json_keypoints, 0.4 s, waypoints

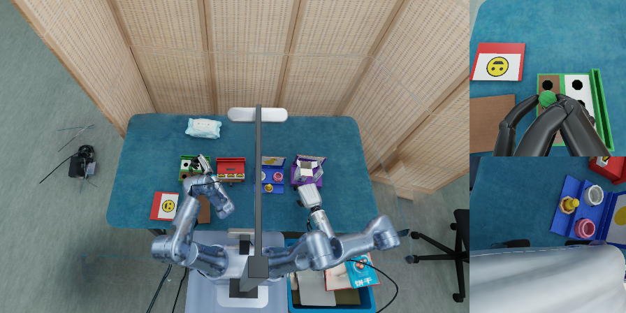R 303 -246 171, 24 44 -87, 89 27 38, 42, tips -10 93 120, -25 126 143, -25 80 84, -39 82 69, -57 80 62. L 430 264 153, 1 64 -77, 100 -1 0, 19, tips 25 95 111, 55 111 138, 46 80 85, 53 84 62, 67 80 48. Camera -134 30 1366, 47 1 -88, 3 -100 0
{"right": {"points": [275.2, -298.9, 274.8, 275.9, -254.7, 159.0, 331.0, -238.0, 182.3], "thumb": [-9.5, 93.5, 119.9], "index": [-25.2, 126.4, 142.8], "middle": [-24.6, 80.2, 83.5], "ring": [-39.3, 82.2, 69.3], "little": [-56.7, 79.8, 61.6]}, "left": {"points": [428.9, 186.8, 244.5, 449.6, 263.8, 152.7, 410.3, 264.4, 152.7], "thumb": [24.7, 94.5, 111.3], "index": [55.1, 110.9, 137.6], "middle": [46.2, 79.8, 84.6], "ring": [53.2, 84.4, 62.1], "little": [66.8, 80.3, 48.2]}}

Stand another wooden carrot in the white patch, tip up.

{"right": {"points": [275.4, -299.1, 274.8, 276.7, -254.7, 159.3, 330.4, -238.3, 182.1], "thumb": [-9.7, 93.1, 120.3], "index": [-25.2, 127.2, 143.0], "ring": [-39.2, 82.2, 69.3]}, "left": {"points": [427.4, 223.9, 270.6, 445.6, 274.9, 162.6, 417.6, 280.1, 164.1]}}
